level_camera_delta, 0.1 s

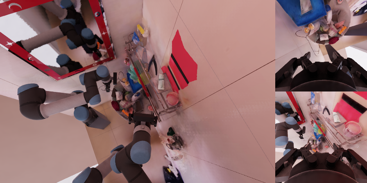R 33 831 119, 7 76 65, 99 0 -10, 85. L -230 1214 402, -2 100 0, 3 0 -100, 85. Camera 1527, 0 96 27, 100 0 0

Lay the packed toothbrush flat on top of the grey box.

R489513490502501499501 L500500500500500500501
